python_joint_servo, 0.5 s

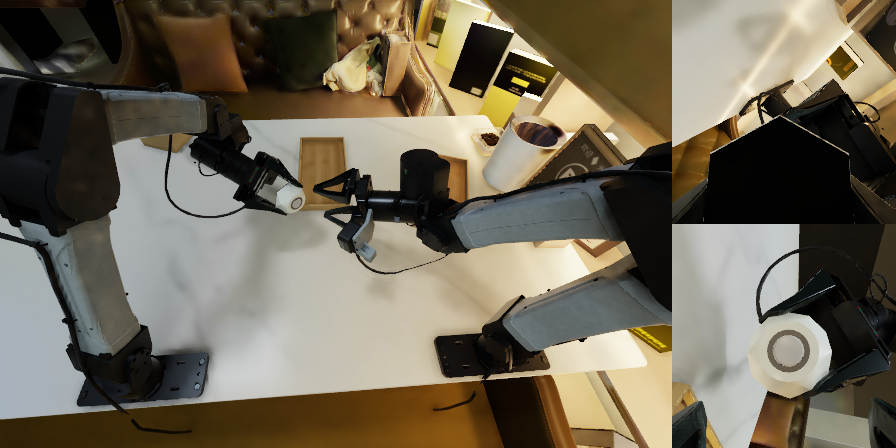R joints 33 85 28 40 -38 -104, 262 -16 148, 30 93 -23, 1 23 97, 79. L joints -18 118 88 -74 65 -32, 288 59 138, -37 -83 -41, 55 -55 62, 61. Camera -77 -2 559, 57 -6 -82, -7 -100 2
right.servo_j([0.574, 1.491, 0.495, 0.700, -0.664, -1.817])
right.gripper.move(0.079)
left.servo_j([-0.309, 2.056, 1.535, -1.291, 1.133, -0.552])
left.gripper.move(0.061)

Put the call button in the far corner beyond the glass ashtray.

right.servo_j([0.694, 1.741, 0.597, 0.898, -0.605, -1.747])
right.gripper.move(0.080)
left.servo_j([-0.307, 2.058, 1.530, -1.293, 1.132, -0.549])
left.gripper.move(0.047)
